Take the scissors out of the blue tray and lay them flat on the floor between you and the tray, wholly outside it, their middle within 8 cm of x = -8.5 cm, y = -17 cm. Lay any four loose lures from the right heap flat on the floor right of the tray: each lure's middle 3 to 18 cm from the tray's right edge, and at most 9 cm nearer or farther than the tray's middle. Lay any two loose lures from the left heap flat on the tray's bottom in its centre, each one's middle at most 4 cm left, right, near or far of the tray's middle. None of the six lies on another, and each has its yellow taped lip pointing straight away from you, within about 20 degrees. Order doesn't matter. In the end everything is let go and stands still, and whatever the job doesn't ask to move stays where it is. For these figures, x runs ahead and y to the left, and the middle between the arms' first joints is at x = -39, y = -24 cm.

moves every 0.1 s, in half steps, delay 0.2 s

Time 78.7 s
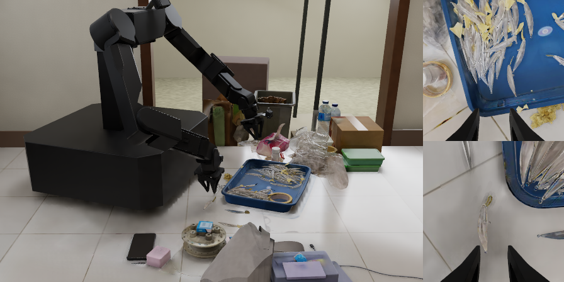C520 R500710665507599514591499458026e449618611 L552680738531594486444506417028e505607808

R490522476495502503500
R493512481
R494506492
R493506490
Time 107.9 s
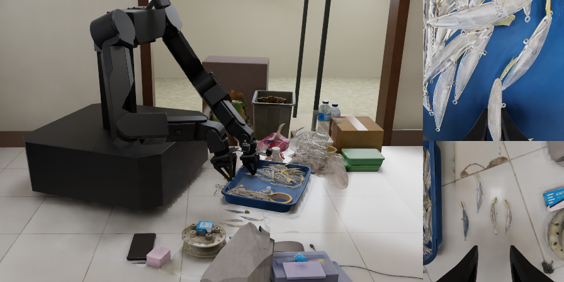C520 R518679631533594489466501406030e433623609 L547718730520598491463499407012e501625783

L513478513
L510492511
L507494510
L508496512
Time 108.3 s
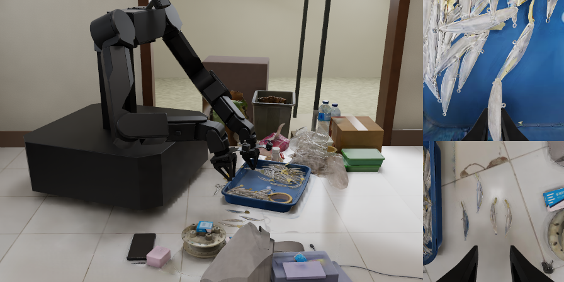C520 R518679631533594489466501406030e433623609 L547713730520598490463498407012e501623787

L508494512
L508496512
L507496510
L505498506
L504498503
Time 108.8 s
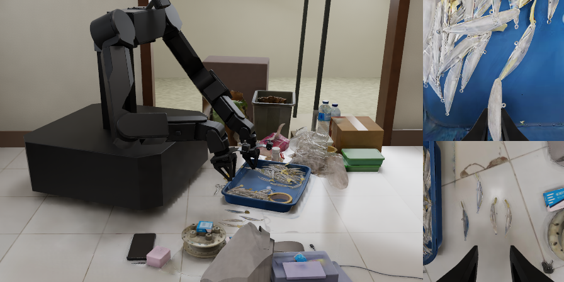C520 R518679631533594489466501406030e433623609 L547712730520597491463499407012e501623787

hold
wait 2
L511498477500498500490
L517498454498496501490
L531498406496492500490
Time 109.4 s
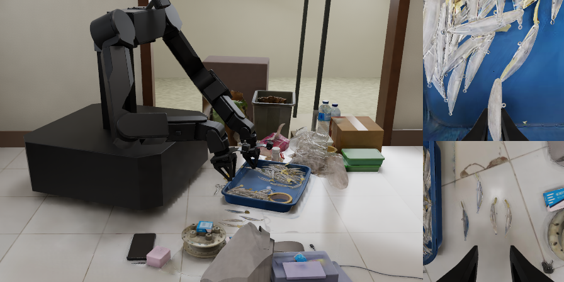C520 R518679631533594489466501406030e433623609 L548712731521597491463499407012e502623786

L543494367493490499490
L541502363491490500490
L536518393495488498490
L519538457501490502490
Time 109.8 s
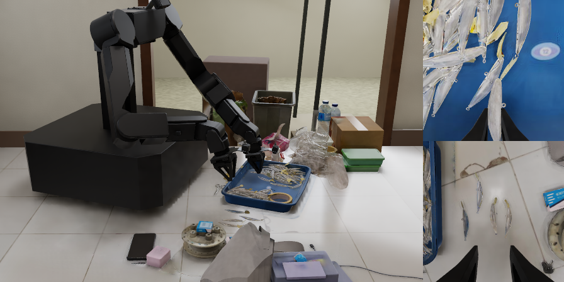C520 R518679631533594489466501406030e433623609 L553712715522597490468497405012e505624773

L502546495503494505490
L499536512504494503490
L504522509504494503490
L503504487
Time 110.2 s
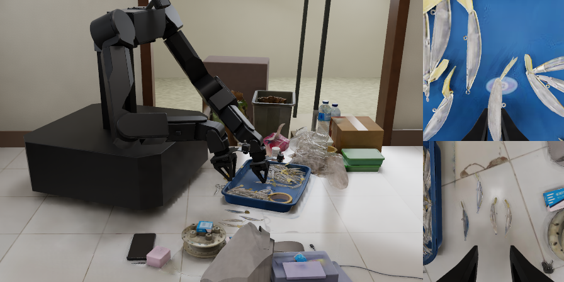C520 R518679631533594489466501406030e433623609 L556718706523597489471496404012e507624757

L500498478
L497498481
L498498483
L498496483
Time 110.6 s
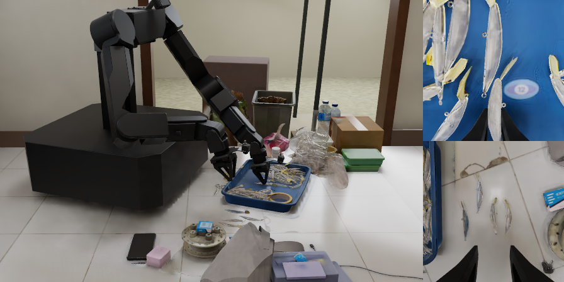C520 R518679631533594489466501406030e433623609 L557720708523597491473497404012e507624756

L498496483
L500496482
L501496488
L503498496
hold
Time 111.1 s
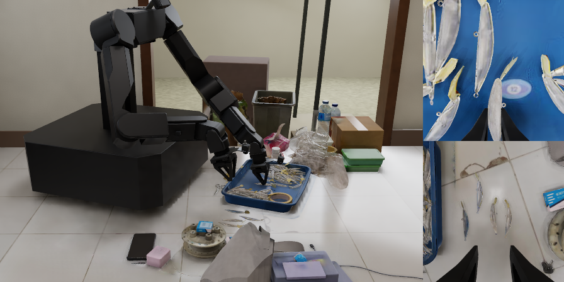C520 R518679631533594489466501406030e433623609 L557720706522597490473496404012e507624755

hold
hold
hold
hold
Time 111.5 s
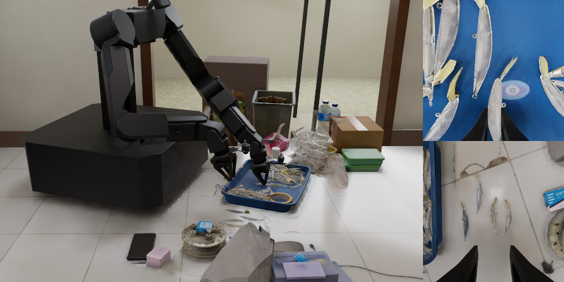C520 R518679631533594489466501406030e433623609 L557720706522597490473496404012e507624754

hold
L500500500500500500514
L500500500500500500514
L500500500500500500512
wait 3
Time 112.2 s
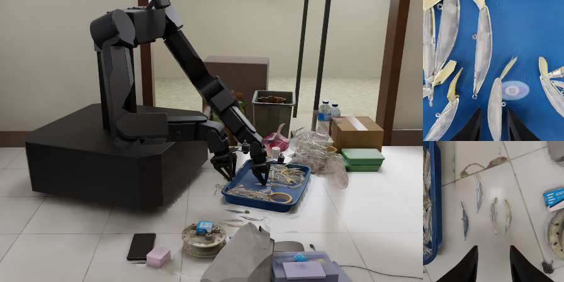C520 R518679631533594489466501406030e433623609 L557720706522597490473496404025e507623754

hold
L500490500
L500480500
L501460497499526498500
L504450507500550496500
L520462548504562491500
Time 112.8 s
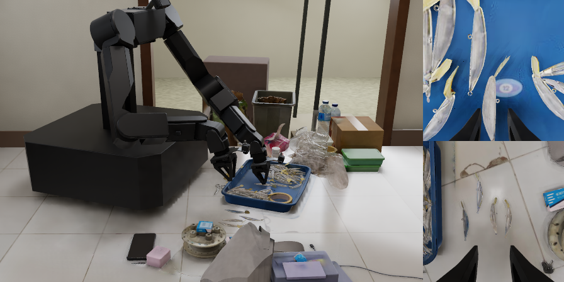C520 R518679631533594489466501406030e433623609 L556716703519597488468494405025e508622758

L528476569505566493500
L527494567506558495500
L518510558508550494500
L500530549510526497500
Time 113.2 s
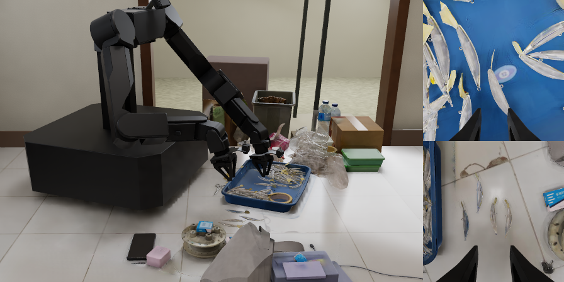C520 R518679631533594489466501406030e433623609 L559710710516596478429496430025e513618768

L490536543507506501500
L490526530
L491516522
L491510513
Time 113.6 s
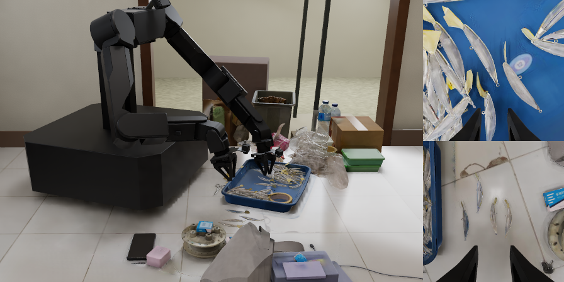C520 R518679631533594489466501406030e433623609 L560712714515596478421498438025e515615769

L491510513
L491510513
L491510513
L492508511
L492508506
L492506506
